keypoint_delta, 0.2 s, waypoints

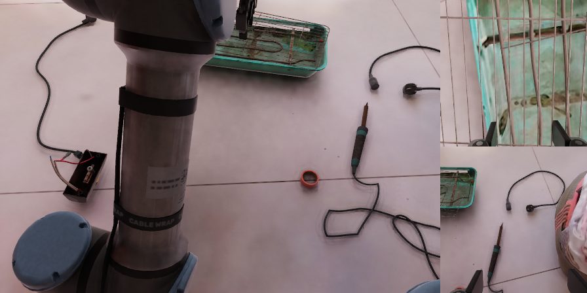R 428 283 429, 9 86 50, 98 0 -17, 87. L 71 583 824, 0 100 0, 30 0 95, 60. Camera 715, 0 81 59, 100 0 0

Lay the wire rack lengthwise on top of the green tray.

L513502552483500464516500536
